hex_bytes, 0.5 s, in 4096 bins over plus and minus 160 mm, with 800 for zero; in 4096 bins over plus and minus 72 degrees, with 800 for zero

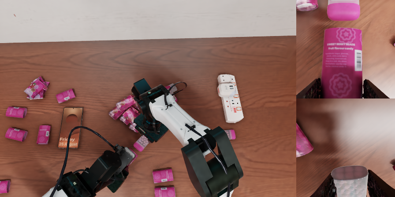R 0 847 241, -15 97 -19, 74 -2 -68, 35. L -88 846 141, 37 83 41, 74 0 -67, 42. Camera 920, 0 91 42, 100 0 0

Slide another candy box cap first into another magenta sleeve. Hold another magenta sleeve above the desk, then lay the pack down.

6F27F8835800800800AF08008008008008008009E9
